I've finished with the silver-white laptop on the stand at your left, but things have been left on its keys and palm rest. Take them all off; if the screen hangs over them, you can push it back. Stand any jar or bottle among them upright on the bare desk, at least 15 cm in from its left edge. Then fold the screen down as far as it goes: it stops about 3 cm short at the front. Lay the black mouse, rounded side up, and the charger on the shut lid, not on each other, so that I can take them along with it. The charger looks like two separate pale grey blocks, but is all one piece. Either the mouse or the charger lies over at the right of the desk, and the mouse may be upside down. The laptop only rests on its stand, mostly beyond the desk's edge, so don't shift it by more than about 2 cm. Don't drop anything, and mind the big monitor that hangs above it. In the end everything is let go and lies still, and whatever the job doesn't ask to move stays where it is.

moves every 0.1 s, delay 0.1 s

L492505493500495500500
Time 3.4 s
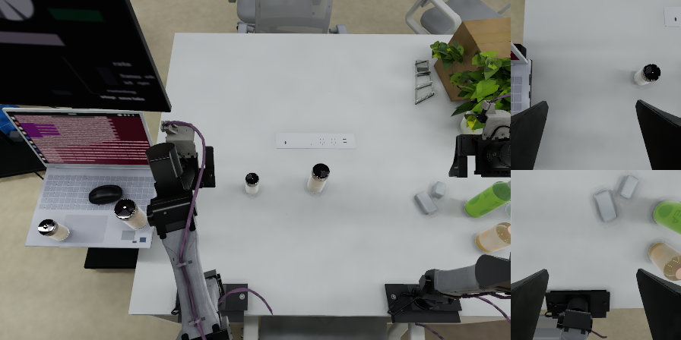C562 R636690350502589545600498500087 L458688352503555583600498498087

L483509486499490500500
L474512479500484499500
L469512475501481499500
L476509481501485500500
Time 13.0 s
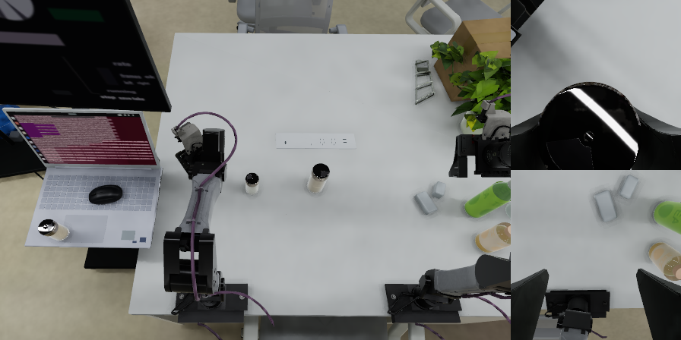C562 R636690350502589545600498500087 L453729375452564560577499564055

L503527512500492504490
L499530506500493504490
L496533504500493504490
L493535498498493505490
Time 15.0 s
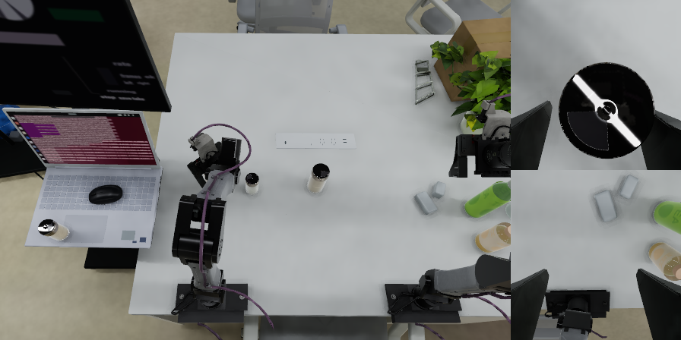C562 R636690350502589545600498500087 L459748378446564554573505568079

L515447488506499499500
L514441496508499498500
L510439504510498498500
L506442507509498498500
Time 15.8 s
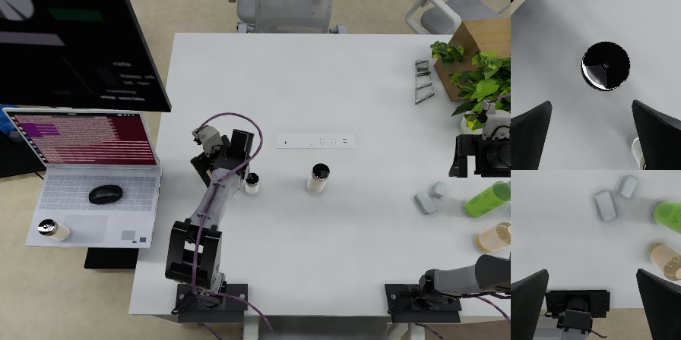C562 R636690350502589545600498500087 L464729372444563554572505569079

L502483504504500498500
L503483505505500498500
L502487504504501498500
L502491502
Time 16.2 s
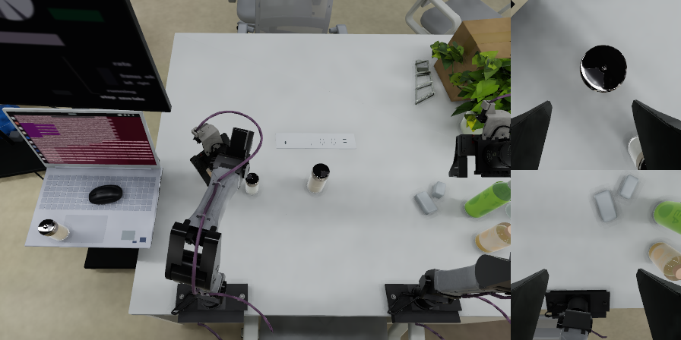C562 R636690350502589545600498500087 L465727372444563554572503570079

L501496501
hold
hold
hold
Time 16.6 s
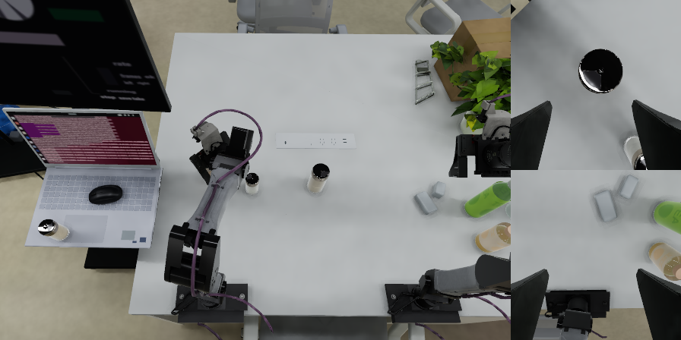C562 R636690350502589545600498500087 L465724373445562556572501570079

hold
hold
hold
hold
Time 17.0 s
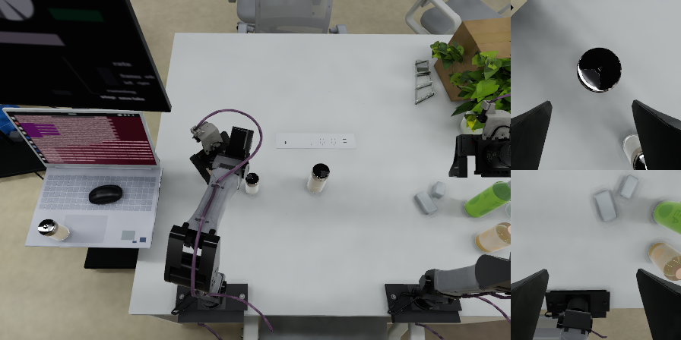C562 R636690350502589545600498500087 L465724373446562556572500569079

hold
L487498492500498500508
L474496484499496499508
L475498484499496499505
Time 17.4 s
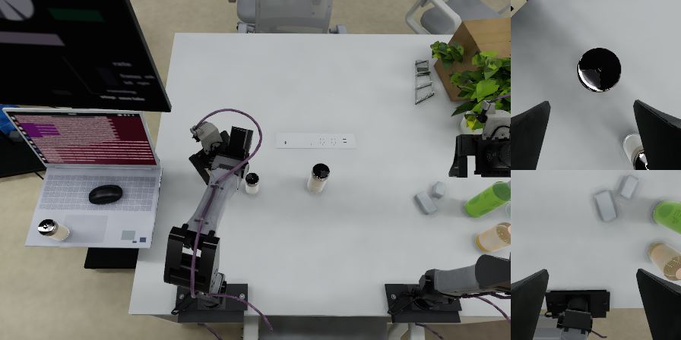C562 R636690350502589545600498500087 L464723372446562557572499569084

L472504480497495499500
L470510477494496499500
L465510473494495498500
L464507472495495498500
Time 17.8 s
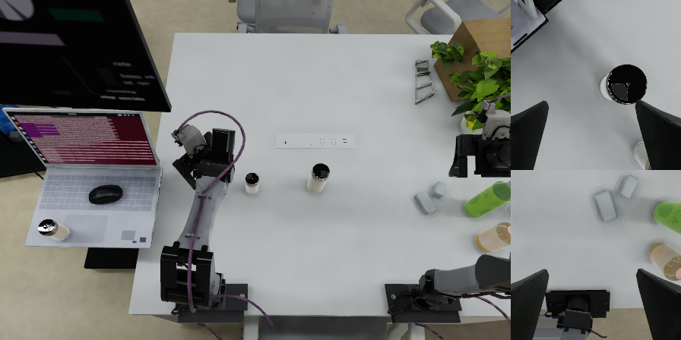C562 R636690350502589545600498500087 L454719367443562554567496574086

L465507472495496498500
L466508473494497497500
L467509473493497497500
L467509474493497496500
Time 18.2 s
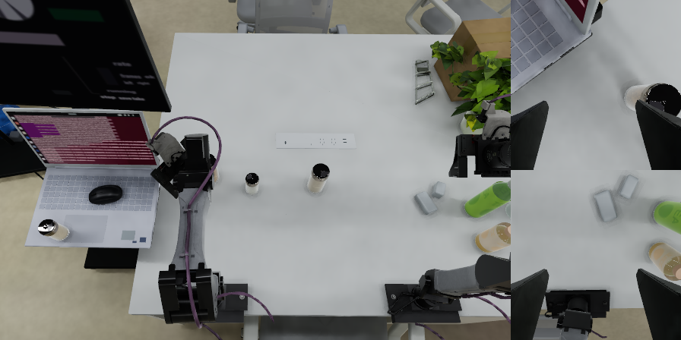C562 R636690350502589545600498500087 L443717360441563551562494579086

L469510474494498496500
L469510475494498496500
L469509475494498496500
L470509476494498495500
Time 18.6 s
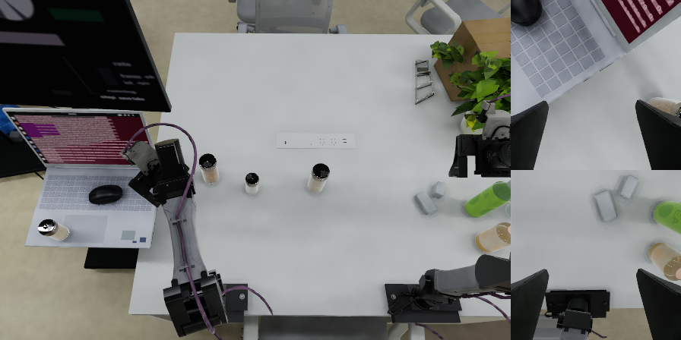C562 R636690350502589545600498500087 L428715351439565545555494583086

L470507477495498495500
L470503478497498495500
L470499481498499496500
L469496482499499496500
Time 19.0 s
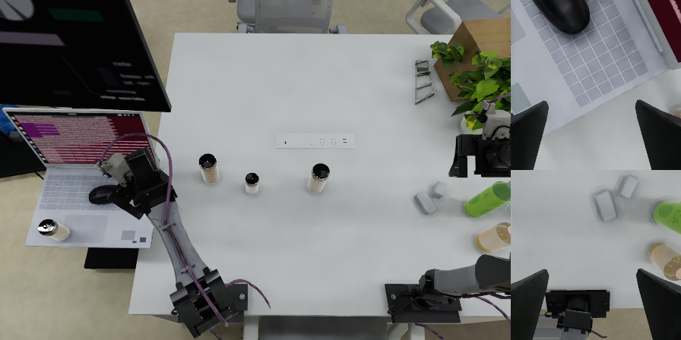C562 R636690350502589545600498500087 L418716343439569538549496587086

L468495483499499496500
L468498484498499496500
L467501485497499495500
L466501484497499495500
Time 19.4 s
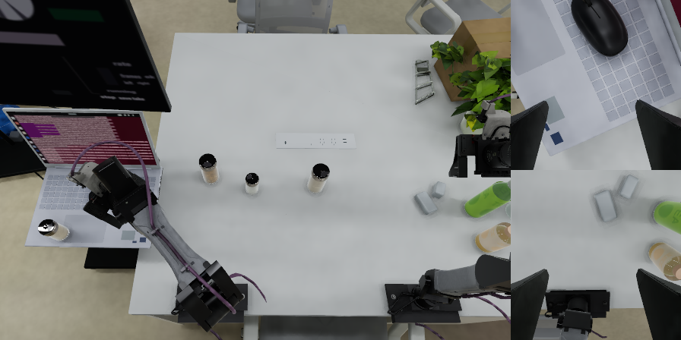C562 R636690350502589545600498500087 L407713336438570535543494590086

L466501484498498495500
L466500483499498495500
L466500483499498495500
L466500484499498495500
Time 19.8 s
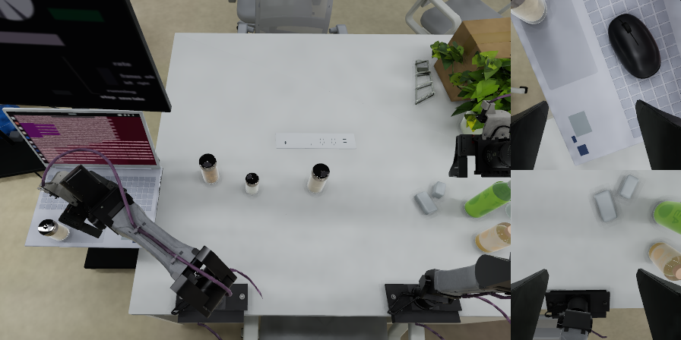C562 R636690350502589545600498500087 L393711327438573529536495593086

L466501485499498495500
L468502486500498495500
L472503488500499496500
L478503491500499496500
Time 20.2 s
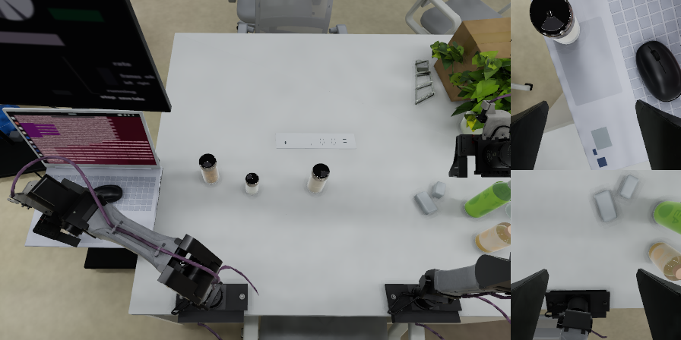C562 R636690350502589545600498500087 L382709321439575525531494595086

L485504495500500496500
L486505496500500496500
L487506496500500496500
L487506496500500497500
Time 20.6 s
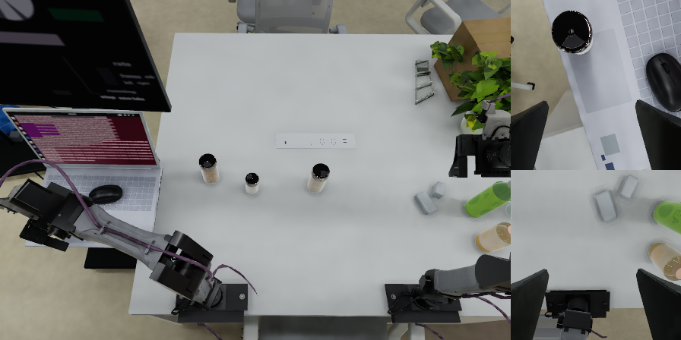C562 R636690350502589545600498500087 L377708318439576524530494595086

L489506496500500497500
L490506497500499497500
L490507497500499497500
L490507497500499496500
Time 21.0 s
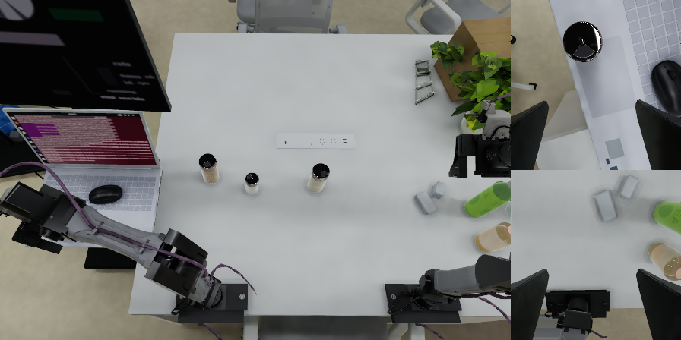C562 R636690350502589545600498500087 L375707316439576523529494596086

L491508497500500496500
L493508499500500497500
L496508500
L497508501
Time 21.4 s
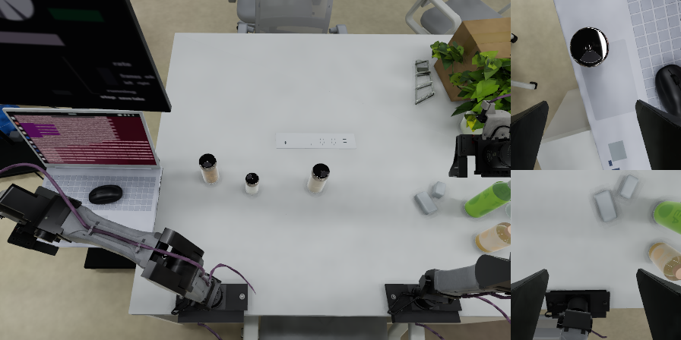C562 R636690350502589545600498500087 L373707315440577522528494596086

L497508501
L497508501
L497507501
L498504500
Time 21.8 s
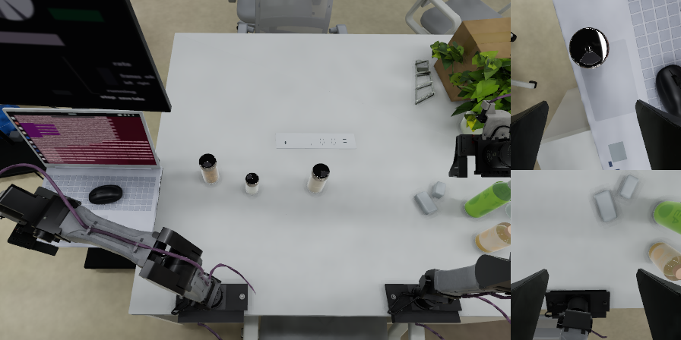C562 R636690350502589545600498500087 L372709315441578522528494596086

hold
hold
hold
hold
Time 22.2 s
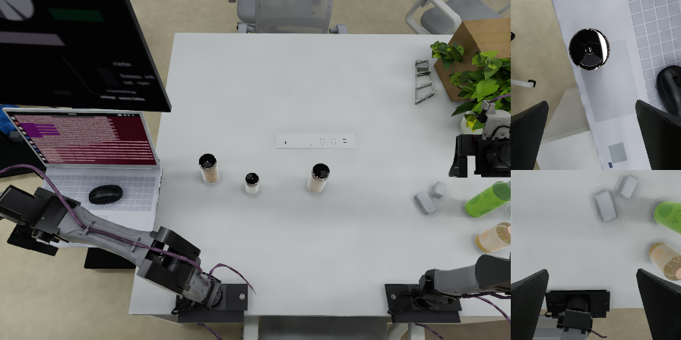C562 R636690350502589545600498500087 L372709315441578522528493596086

hold
L493509502
L486518504
L480525506499500501500
L481530505
L484535504
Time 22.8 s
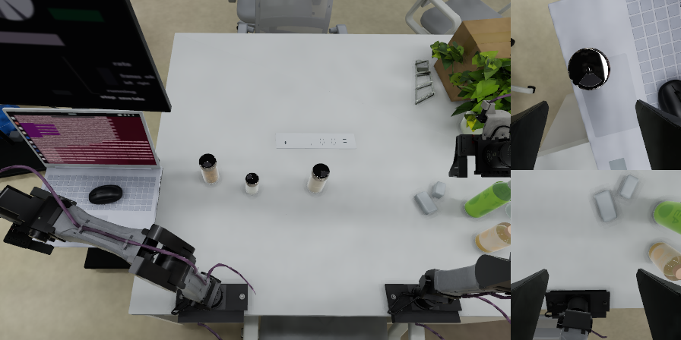C562 R636690350502589545600498500087 L366712317439576523528493596086

L485539503497500498500
L486540503497500498500
L487540502497500498500
L494530500497499497473
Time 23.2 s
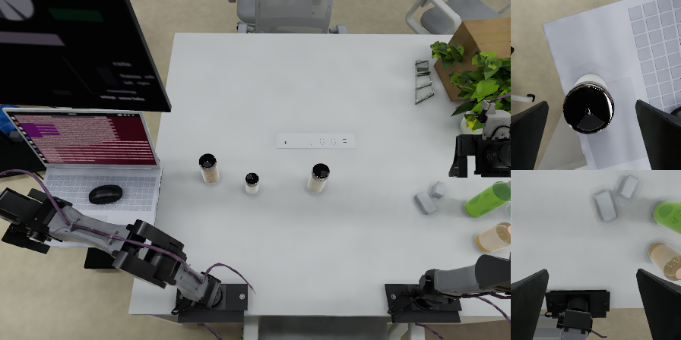C562 R636690350502589545600498500087 L359721320438575523529494596086

L501522497497499497474
L503513497498499498485
L504510497
L504510497
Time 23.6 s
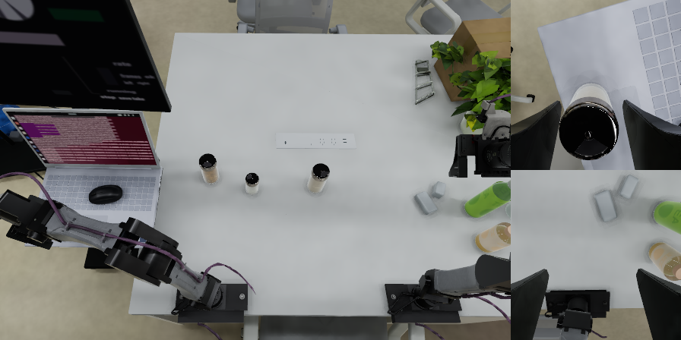C562 R636690350502589545600498500087 L357725320440576523529494596061

L504510497
L503508497499499499460
L501504498499499500460
L501501498499499500460
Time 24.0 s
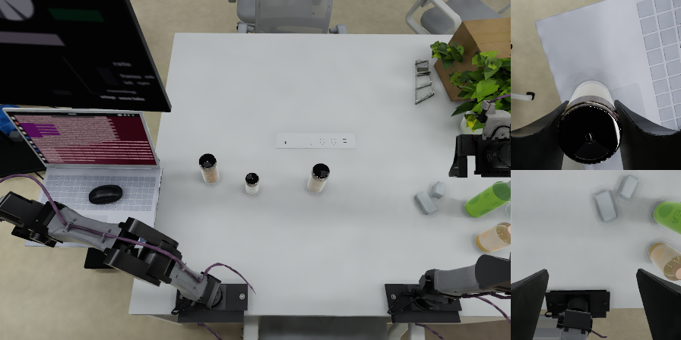C562 R636690350502589545600498500087 L358727320441577522529495596043

L501501499500500500460
L501501499500500500460
hold
L501491499
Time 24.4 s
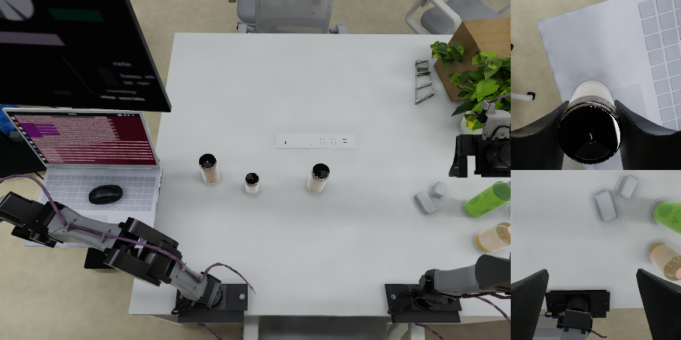C562 R636690350502589545600498500087 L358727320440577522529495596043

L501481499
L500468500
L496455501
L489448504502500506490
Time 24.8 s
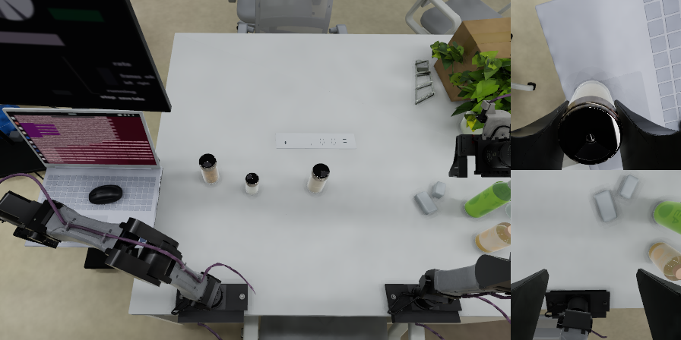C562 R636690350502589545600498500087 L361727319445581521528495596043

L488451504502500507490
L491468503501500505490
L492480503501500504490
L494487503
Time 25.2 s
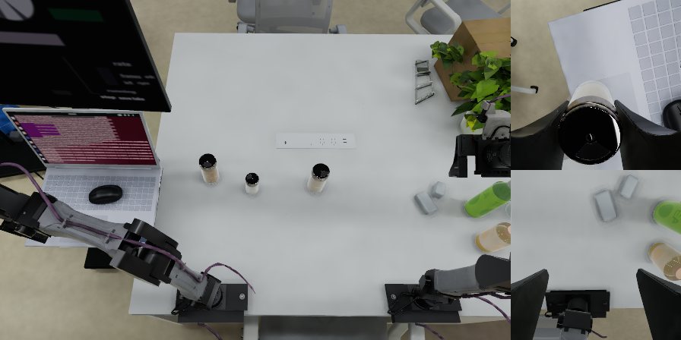C562 R636690350502589545600498500087 L360715319442579521528495596043

L494487503
L495485503501500503490
L495486503501500503490
L495487502501500503490
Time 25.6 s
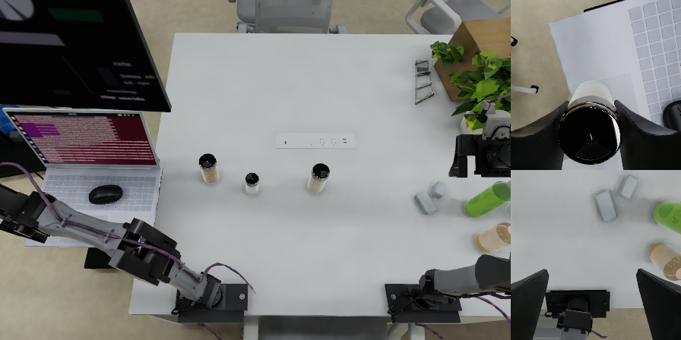C562 R636690350502589545600498500087 L359714319442579521528495596043

L497492502
L499496501
hold
hold
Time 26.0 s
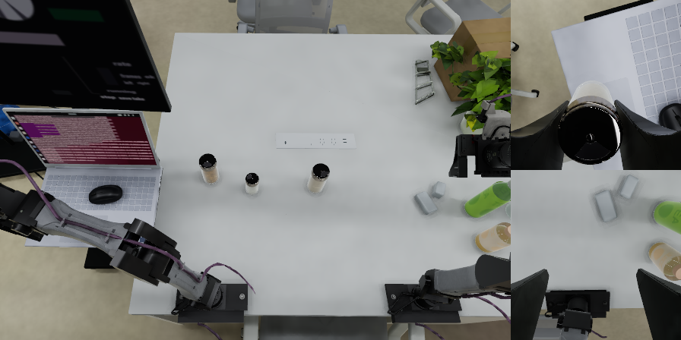C562 R636690350502589545600498500087 L358712319440577521528495596043

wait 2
L514501502500502500490
L529503503500504500490
L529504502500503500490
L536498505500505501490
L540496506501505503490
L546499506500506502490
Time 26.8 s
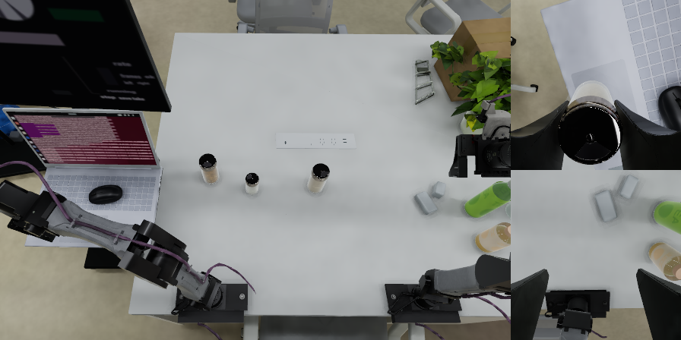C562 R636690350502589545600498500087 L366714320443579522531496595043

L547500506500506502490
L547502505500506501490
L547505504500505501490
L547505504500505501490
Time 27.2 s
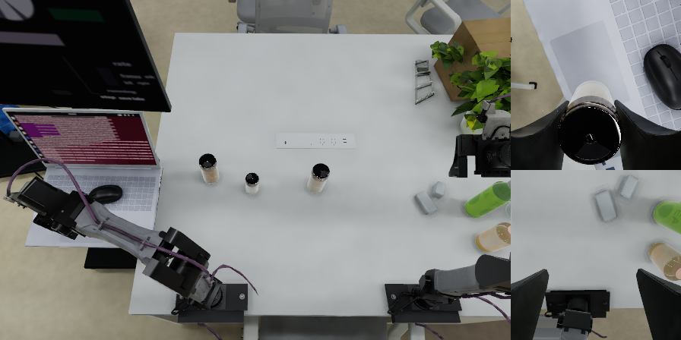C562 R636690350502589545600498500087 L379714322443578525537496593043

L547506504500504501490
L546506504500504500490
L546508503500503500490
L547510501500503499490
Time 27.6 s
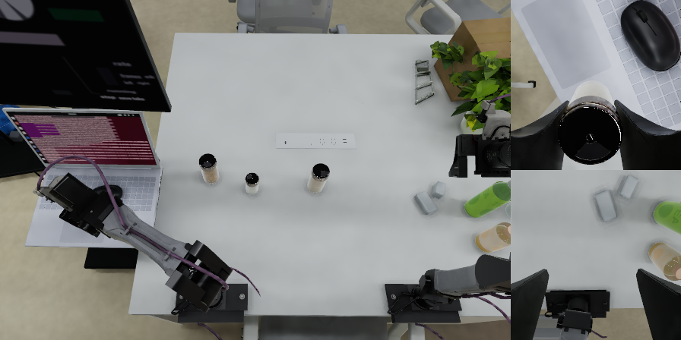C562 R636690350502589545600498500087 L393715324444578529544498590043

L548511500500503498490
L547511500500503499490
L547511501500503499490
L546512500499502499490
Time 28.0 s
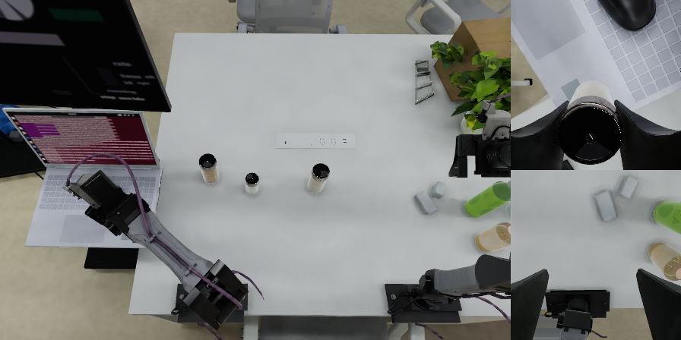C562 R636690350502589545600498500087 L409716327447578533551498586043

L545513499499501499490
L544514499499501499490
L539514498
L538517498499499499490
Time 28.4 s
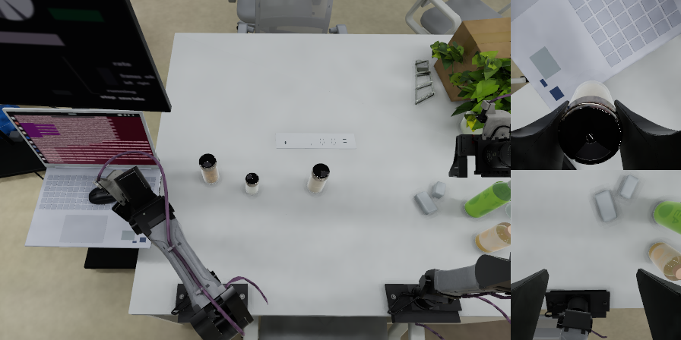C562 R636690350502589545600498500087 L424717329449578536557499582043

L538521497499499499490
L531521495
L528524495500498500490
L529528496499498500490
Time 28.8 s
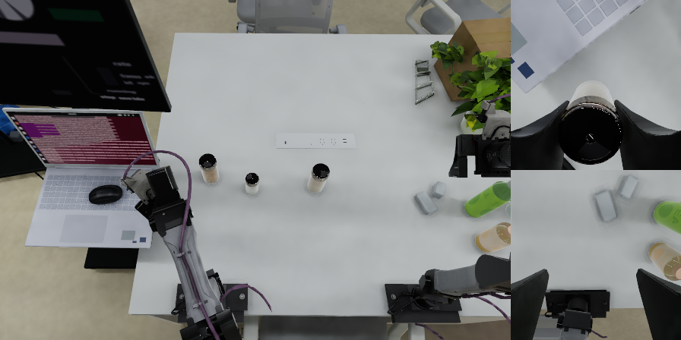C562 R636690350502589545600498500087 L436721330452579538561499579043

L526527496
L524530496500497500490
L524534495500497501490
L523535496
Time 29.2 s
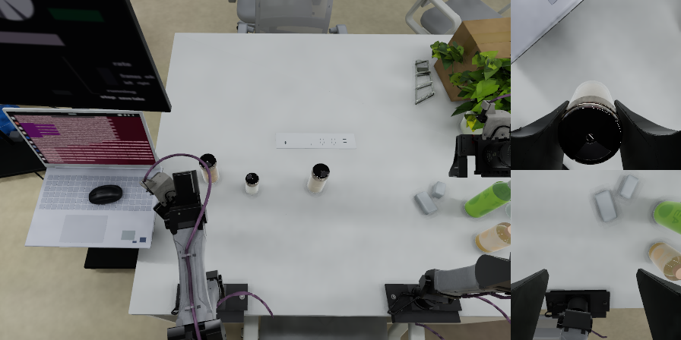C562 R636690350502589545600498500087 L447728331454580539565500576043

L520537497500497501490
L518540497501497501490
L513536495499497501490
L507538493499496501490
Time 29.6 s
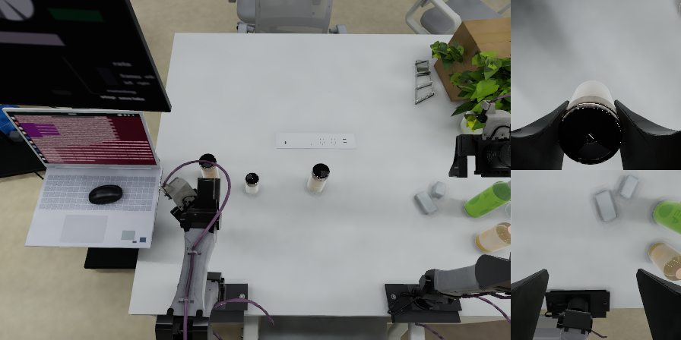C562 R636690350502589545600498500087 L455738332456580541567499574043

L503540495500496502490
L501539492498497502490
L498533489497497502490
L497524490498497502490
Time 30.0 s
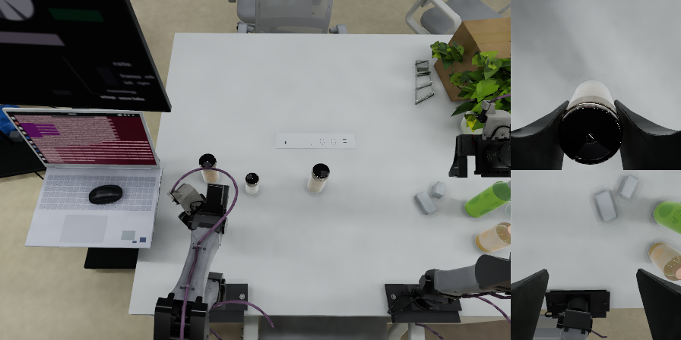C562 R636690350502589545600498500087 L458748333455580541566498575043

L497519491499498502490
L497518491498498502490
L497518491498498502490
L497515490498498502526
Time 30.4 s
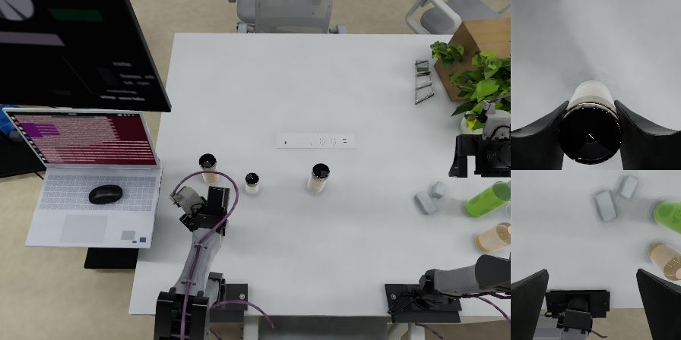C562 R636690350502589545600498500087 L458752333455579541565498576043

L497512490498499502526
L497510491499499502523
L497510491
L497511490498499502500
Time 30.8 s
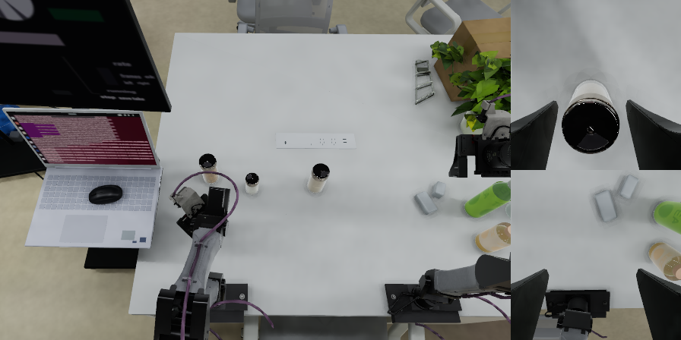C562 R636690350502589545600498500087 L458753333455579541565498576067

L497511489498499502500
L498508492
L503493492
L508481491
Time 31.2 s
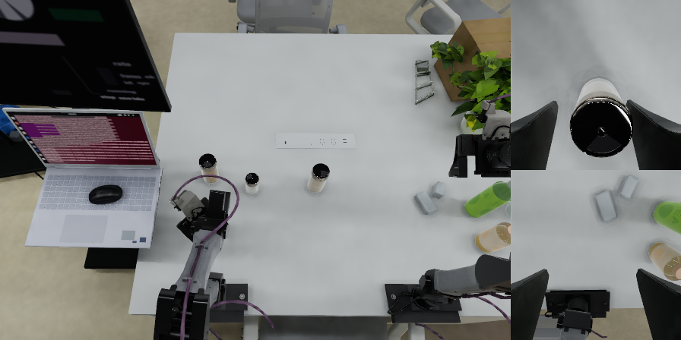C562 R636690350502589545600498500087 L457755330453579539565501576067

L512469492
L514460500505498499500
L514459502506497499500
L513462501506497498500
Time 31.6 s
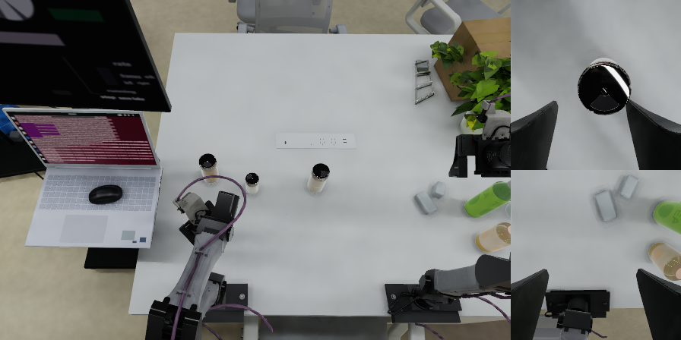C562 R636690350502589545600498500087 L461748325453580536566506575067

L509473504506497498500
L505483507506497498500
L502490505504497499500
L501492504
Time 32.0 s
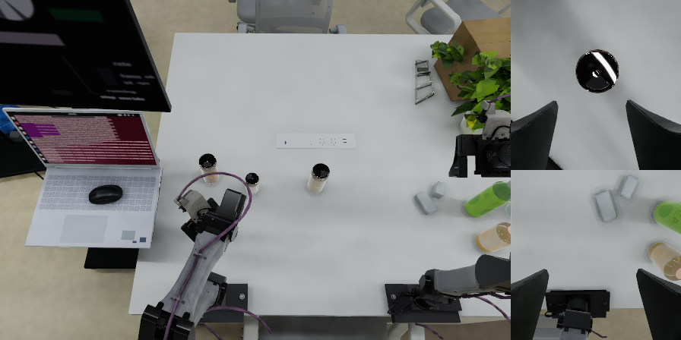C562 R636690350502589545600498500087 L463742325453579538565502576067

L501492504
L501492504
L501494503
L500497501
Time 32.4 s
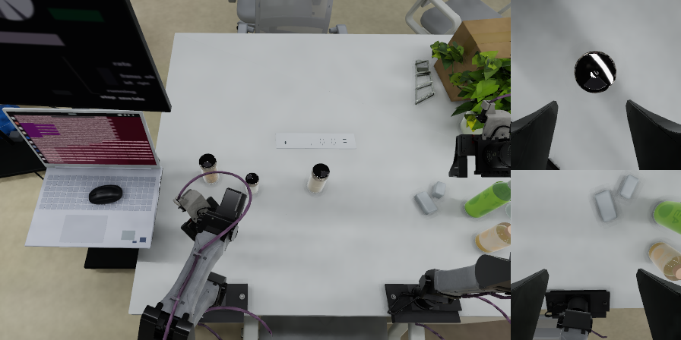C562 R636690350502589545600498500087 L463740325453579539564500577067

hold
hold
hold
L491489503500498500500
L482478506500495500500
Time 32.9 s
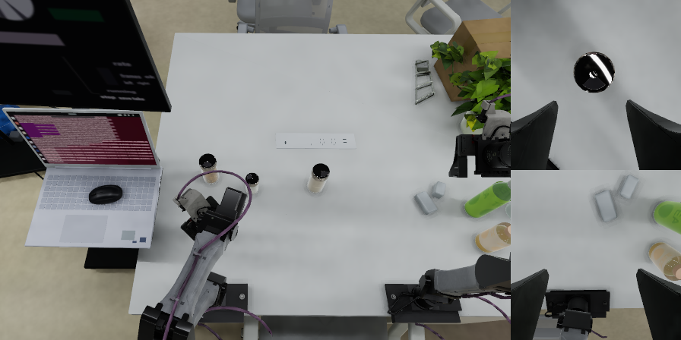C562 R636690350502589545600498500087 L463739326452579539564500577067

L474472509500492500500
L471473508499493500500
L475480506497495500500
R502510501499498500483 L474483506497495499520
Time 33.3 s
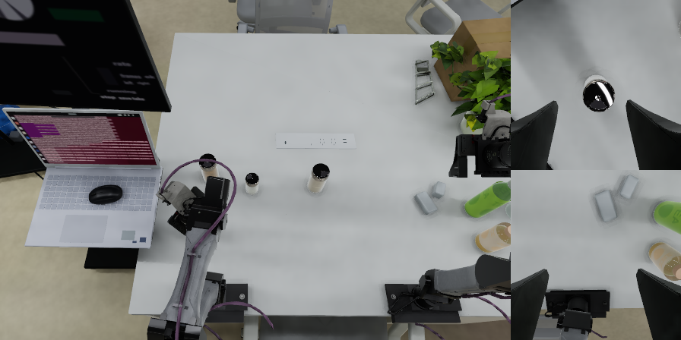C562 R636690350502589545600498500087 L454729329447576536553497585067

R504520501499497500483 L471485507497494499520
R503523501498495500490 L473487507498495498511
R504525499498494500500 L472489510499495498500
R505527500499493500500 L469489513500493498500
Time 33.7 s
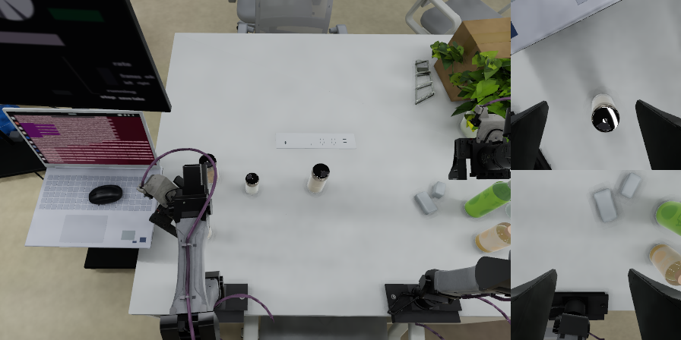C562 R637696351501590543600498502070 L444723331443577528543499590086

R505529499499493500500 L468491514500493498500
R505532499499492500500 L466495514500492498500
R505534499499491501500 L464497514500491498500
R505534498498491501500 L465499514501491498500
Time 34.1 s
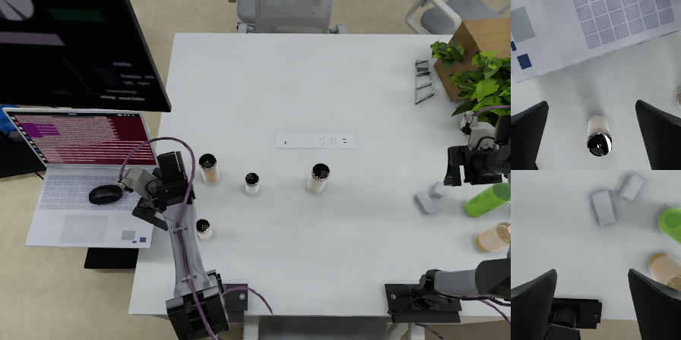C562 R639707351499591541600498507070 L432720335440577521531498595086

R505535499498490501500 L464499514501491499500
R505537500498490500500 L463499514502490499500
R505536500498490500500 L463500514502490499500
R506538500498490501500 L462501514502490498500
